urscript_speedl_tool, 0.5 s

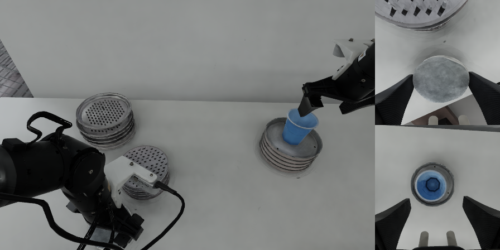R 305 306 361, -3 95 31, 100 1 9, 92. L -140 457 170, 1 100 3, 87 0 -49, 88. Camera 496, 2 71 70, 100 -3 0

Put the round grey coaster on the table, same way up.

speedl(in_tool([0.017, -0.018, 0.094, 0.03, 0.08, -0.04]), a=5) # right
rq_move(0) # right
speedl(in_tool([-0.005, 0.000, 0.038, 0.00, -0.01, 0.00]), a=5) # left
rq_move(41) # left
